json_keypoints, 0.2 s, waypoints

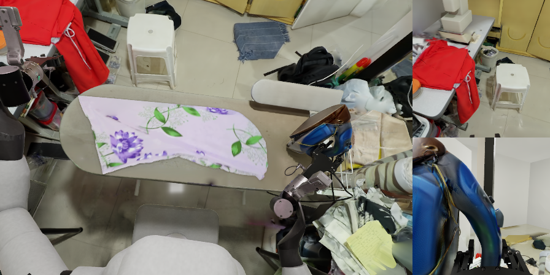R 408 -459 163, 75 -60 27, -63 -77 3, 40. L 595 478 158, 77 18 -62, 23 -97 0, 32. Camera 150 20 863, 33 -8 -94, 9 -99 12
{"right": {"points": [318.0, -386.9, 130.0, 427.0, -435.8, 162.0, 388.9, -482.6, 163.7]}, "left": {"points": [503.6, 457.0, 232.6, 601.4, 453.0, 158.5, 589.6, 503.5, 158.4]}}

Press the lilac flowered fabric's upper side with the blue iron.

{"right": {"points": [322.4, -393.3, 132.1, 411.4, -469.1, 161.1, 397.7, -483.4, 158.7]}, "left": {"points": [503.5, 456.8, 232.6, 601.4, 452.8, 158.4, 589.5, 503.4, 158.4]}}
